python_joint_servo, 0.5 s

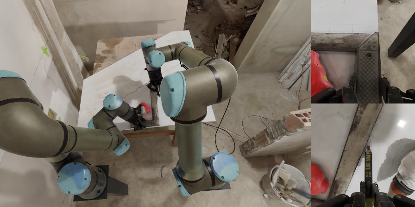R joints 103 -62 92 -93 -94 173, 467 -79 78, -42 -16 -89, 37 -93 0, 12. L joints 37 -82 148 -176 -103 -146, 297 32 27, 1 -39 -92, -100 -2 0, 40. Camera -100 -31 961, 49 -2 -87, -7 -100 -2
right.servo_j([1.796, -1.091, 1.601, -1.622, -1.635, 3.019])
right.gripper.move(0.012)
left.servo_j([0.645, -1.427, 2.583, -3.075, -1.799, -2.553])
left.gripper.move(0.040)

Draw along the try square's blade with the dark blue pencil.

right.servo_j([1.813, -1.141, 1.690, -1.611, -1.635, 3.038])
right.gripper.move(0.000)
left.gripper.move(0.000)
